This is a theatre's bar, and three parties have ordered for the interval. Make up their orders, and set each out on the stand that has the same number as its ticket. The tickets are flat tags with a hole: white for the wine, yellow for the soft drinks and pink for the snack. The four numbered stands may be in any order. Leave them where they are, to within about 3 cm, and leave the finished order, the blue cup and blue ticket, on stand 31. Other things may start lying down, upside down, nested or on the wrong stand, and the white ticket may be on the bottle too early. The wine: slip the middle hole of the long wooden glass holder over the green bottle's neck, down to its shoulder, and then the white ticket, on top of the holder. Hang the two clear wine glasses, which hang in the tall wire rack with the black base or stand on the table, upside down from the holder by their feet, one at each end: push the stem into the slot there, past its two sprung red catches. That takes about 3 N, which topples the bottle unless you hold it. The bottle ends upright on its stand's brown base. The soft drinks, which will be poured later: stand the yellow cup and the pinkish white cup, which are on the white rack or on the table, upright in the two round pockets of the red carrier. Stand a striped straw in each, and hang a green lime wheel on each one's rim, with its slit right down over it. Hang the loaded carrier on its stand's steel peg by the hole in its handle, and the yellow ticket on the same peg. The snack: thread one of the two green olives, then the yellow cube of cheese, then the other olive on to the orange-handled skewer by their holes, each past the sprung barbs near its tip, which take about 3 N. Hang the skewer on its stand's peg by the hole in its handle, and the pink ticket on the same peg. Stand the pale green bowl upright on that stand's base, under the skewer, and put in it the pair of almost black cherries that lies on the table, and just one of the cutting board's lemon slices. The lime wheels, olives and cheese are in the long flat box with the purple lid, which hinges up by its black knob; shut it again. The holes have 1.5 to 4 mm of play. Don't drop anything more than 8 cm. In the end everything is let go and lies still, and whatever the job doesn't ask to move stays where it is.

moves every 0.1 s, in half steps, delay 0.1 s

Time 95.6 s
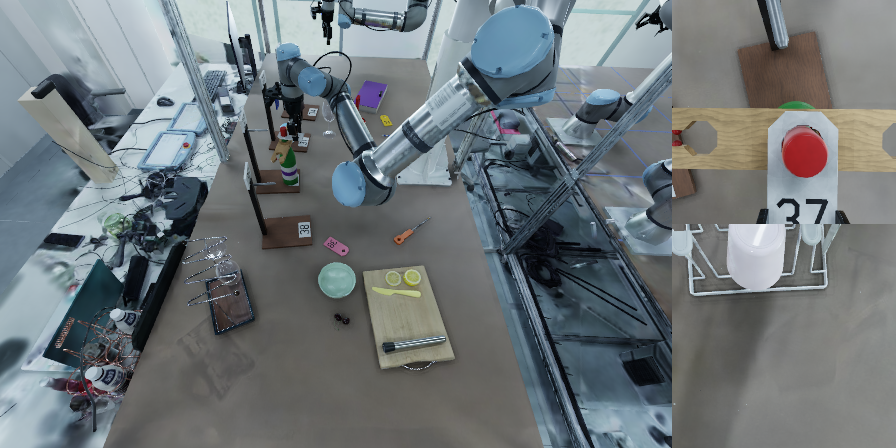C553 R488690741495600505475494597087 L463681494500600500518500598047

L500524498500500498514
L498514498500500498514
L498506500500500500514
L500504500500500500513
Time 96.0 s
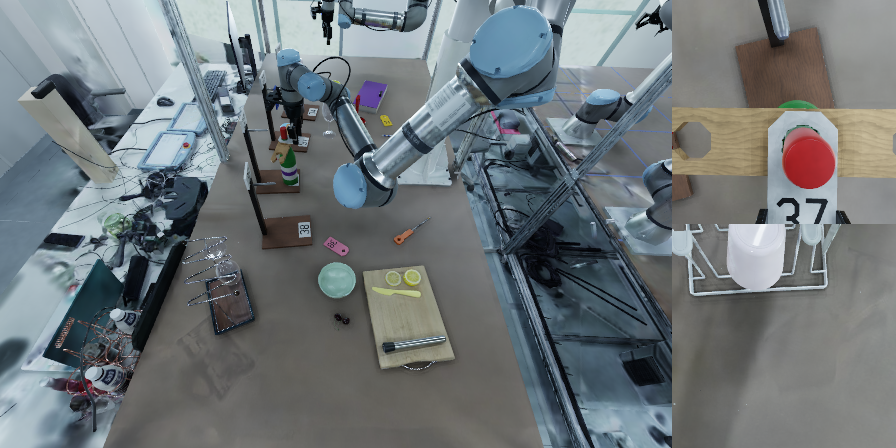C553 R488690741495600505475494597087 L463684494501600500518500598055

hold
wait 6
L504476500
L508452500
L514412497
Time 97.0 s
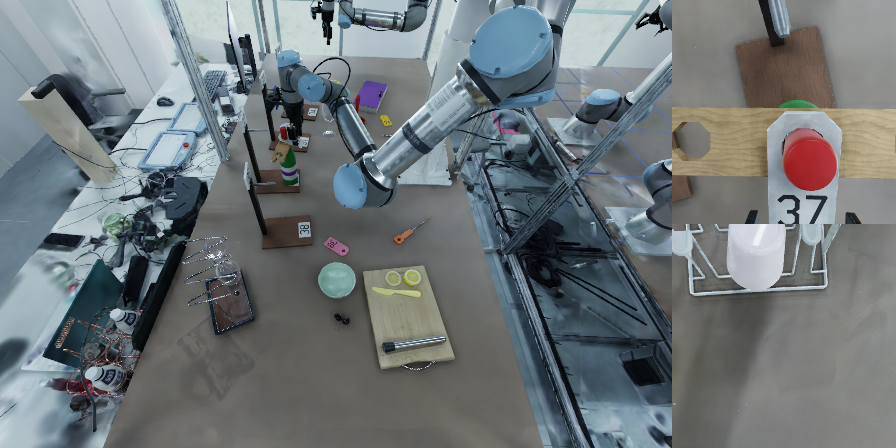C553 R488690741495600505475494597087 L464684494501600499518500598061

L518374499
L518368499
L518372499
L514406499
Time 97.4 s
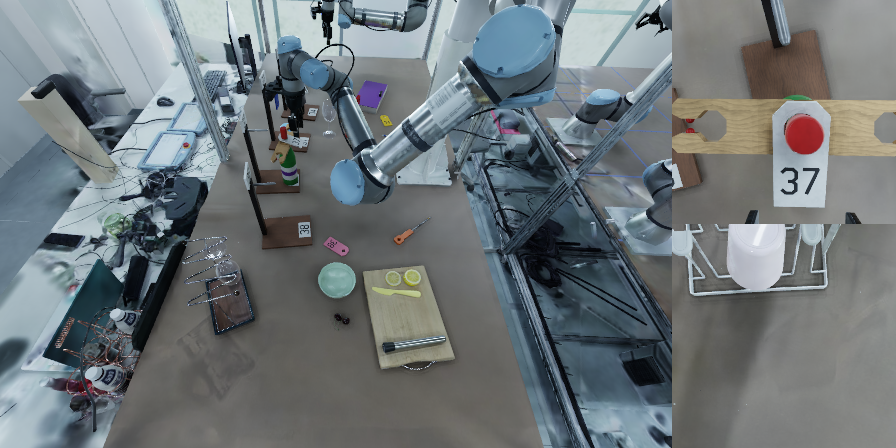C553 R488690741495600505475494597087 L466672493501600499518501598061

L508436500
L504462500
L500478500
L500488500
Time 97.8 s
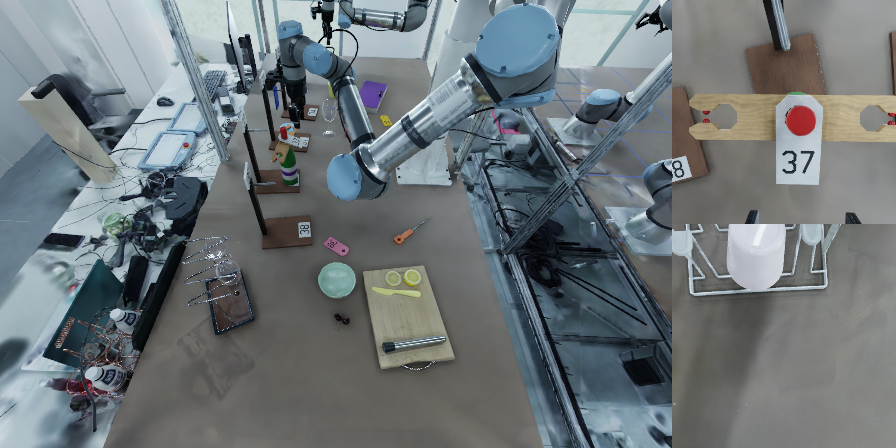C553 R488690741495600505475494597087 L467664493501600499518501598061

L498492502
L498494502
L498496502
hold
